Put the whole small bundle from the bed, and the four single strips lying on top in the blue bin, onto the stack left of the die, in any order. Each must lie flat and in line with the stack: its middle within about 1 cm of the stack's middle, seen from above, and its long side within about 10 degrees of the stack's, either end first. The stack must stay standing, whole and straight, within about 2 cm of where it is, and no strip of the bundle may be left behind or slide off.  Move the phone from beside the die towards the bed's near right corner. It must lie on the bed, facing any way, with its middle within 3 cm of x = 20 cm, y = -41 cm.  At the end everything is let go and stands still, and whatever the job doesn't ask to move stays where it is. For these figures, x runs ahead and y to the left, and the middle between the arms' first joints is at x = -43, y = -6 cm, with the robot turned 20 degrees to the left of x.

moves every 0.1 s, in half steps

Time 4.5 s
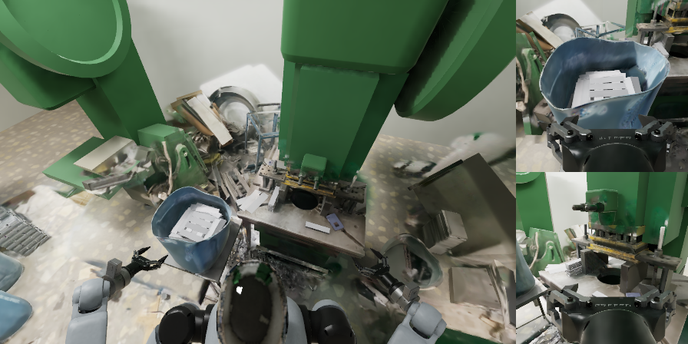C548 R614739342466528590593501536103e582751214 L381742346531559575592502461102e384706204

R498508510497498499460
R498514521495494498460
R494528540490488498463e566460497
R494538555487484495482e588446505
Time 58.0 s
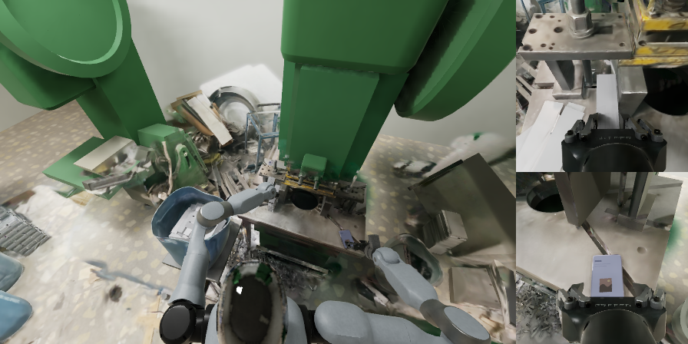C548 R634797377495579561600501507085e638686256 L525782453522581553593499462036e445688355

L500512520
L495516509
L498512505e515492500
L499506503e511488500
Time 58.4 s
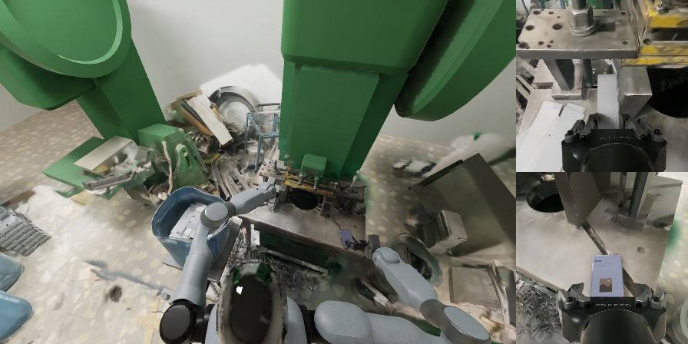C548 R634797377495579561600501507085e638686256 L525784455522582553593499463036e448689355

L497498503
L497498503500500500514
L497498503500500500509
L497498503501500502507
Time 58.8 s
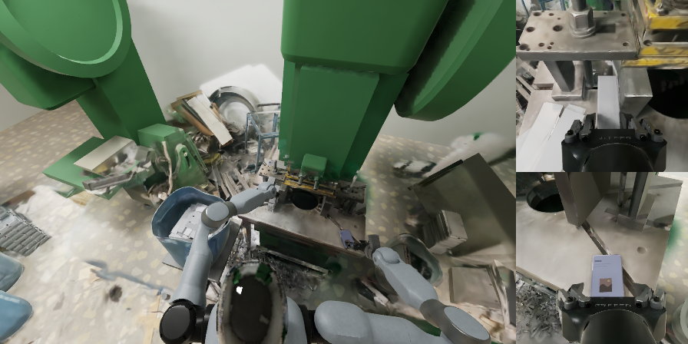C548 R634797377495579561600501507085e638686256 L525784455522582553593499463044e448688355

hold
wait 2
L498488496
L498476495
L487446480
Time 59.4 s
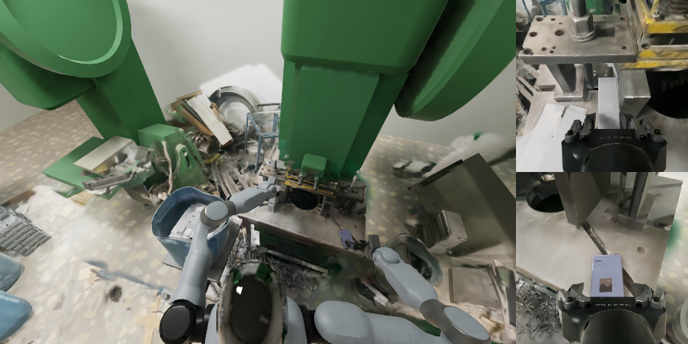C548 R634797377495579561600501507085e638686256 L524781454521582553593501463044e447686355

L476422467
L489442474
L506482484
L508508488
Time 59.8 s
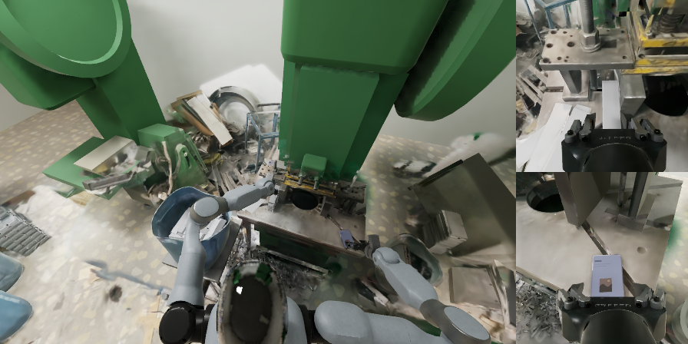C548 R634797377495579561600501507085e638686256 L521771451521582554593501462044e440679355

L503506497
L503504497
hold
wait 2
L493496503502498499500e491498500
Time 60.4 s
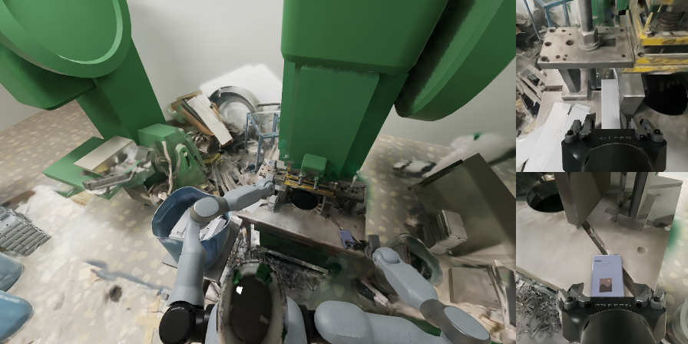C548 R634797377495579561600501507085e638686256 L521772451521582554593500463044e439678355

L467482510506492499500e477486497
L434462519511484500500e456470494
L401440522514476502500e436456489
L373430515517470503500e419448481
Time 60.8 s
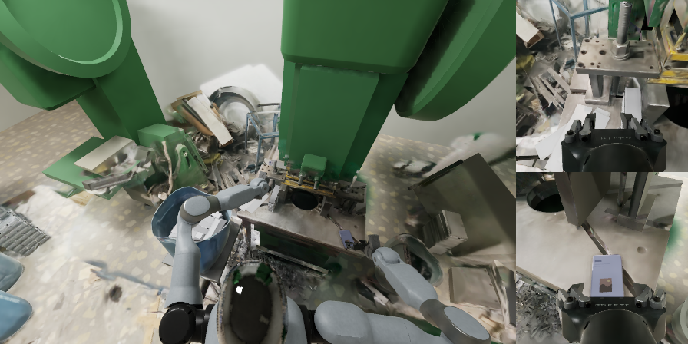C548 R634797377495579561600501507085e638686256 L505763455513577563597503477044e429673353

L353424495516464502500e406442472
L337424472515458500500e397440460
L329428445513454499500e395440451
L327440417506452499500e395446442
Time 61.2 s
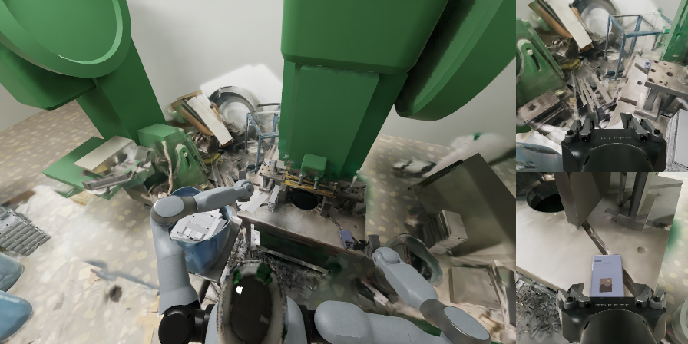C548 R634797377495579561600501507085e638686256 L470748449490570571599503511044e409661345

L334454392504452498500e399454435
L350466374500454496500e406462430
L370482361496458495500e414472431
L395490363493462494500e428482436
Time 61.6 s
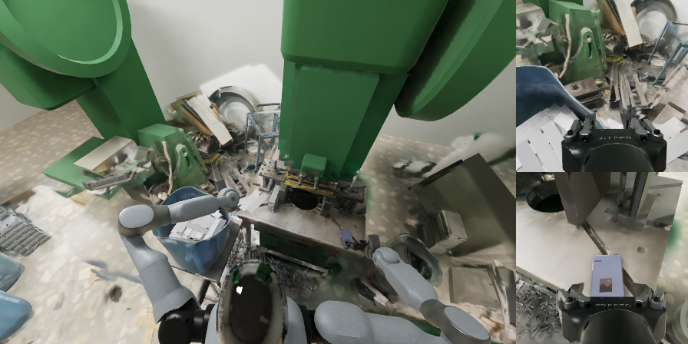C548 R634797377495579561600501507085e638686256 L439741424469571563590500544044e391655332

L422498375493468494500e442490445
L445500402494478496500e457494458
L471502439495488498500e475496474
L489500474e491498489
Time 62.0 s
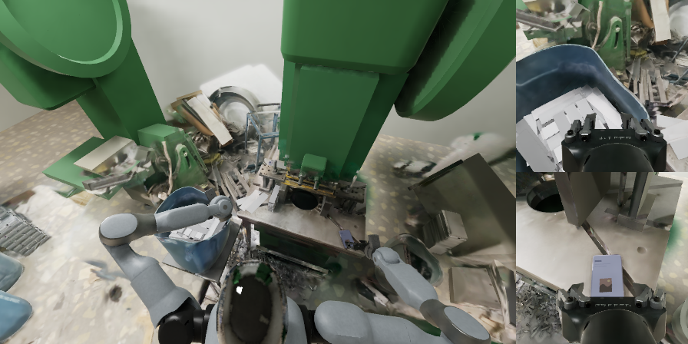C548 R634797377495579561600501507085e638686256 L429742407462574555582500557044e383654324

L498498495
hold
hold
hold
L488516499499492498500e499508503
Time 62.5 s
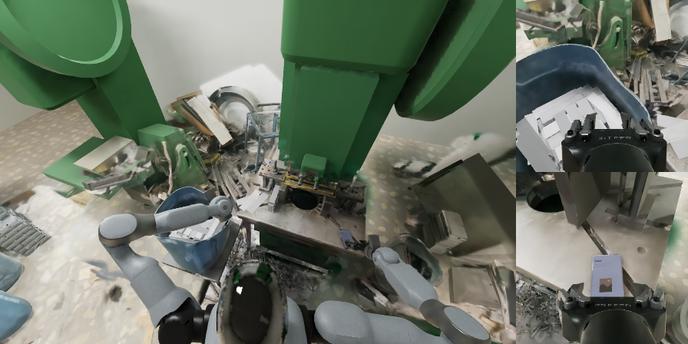C548 R634797377495579561600501507085e638686256 L429742407462574555582500557044e383655324

L467560490497474493500e498534516
L439616477492452488500e495564528
L420650457490438487500e494584531
L414658440489434490500e494590527
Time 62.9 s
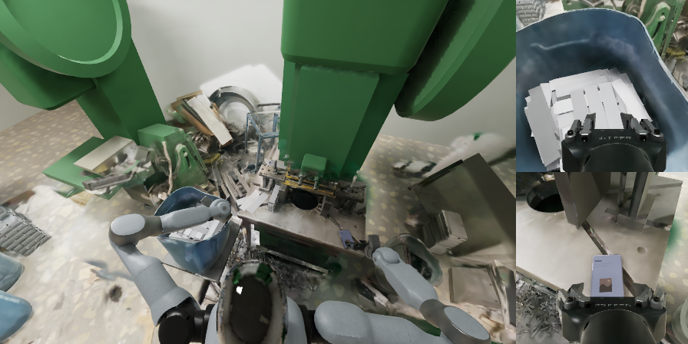C548 R634797377495579562600501507085e638686256 L416765400452580536557497582044e382666329

L426638432491440495500e495580518
L452590451495460498500e498554510
L481536482497484499500e499522503
L496504502
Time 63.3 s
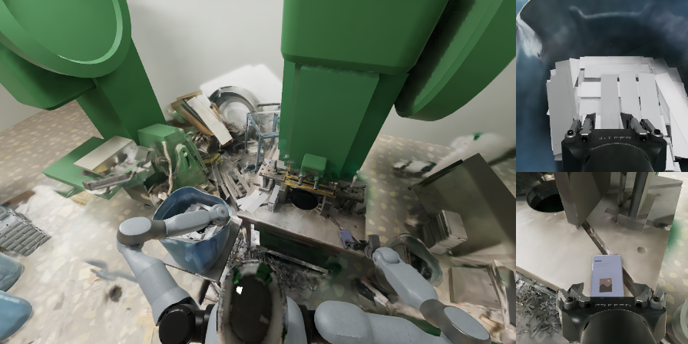C548 R634797377495579562600501507085e638686256 L408780392446582521536500593044e382675331

L502498504
hold
hold
L499506503
L495510502
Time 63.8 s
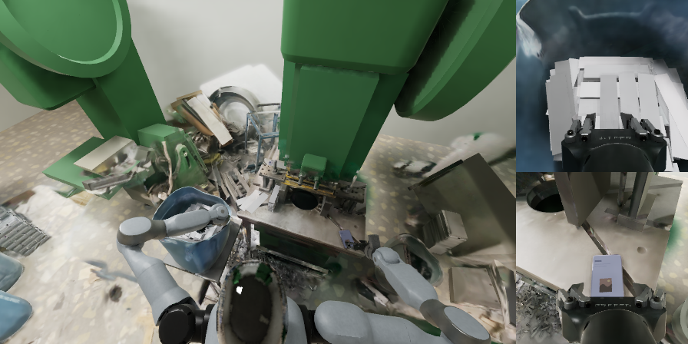C548 R634797377495579562600501507085e638686256 L408781392446582521536500593044e382676331

L495510502
L495510502
L493510503e489522494
L492510501e488524492
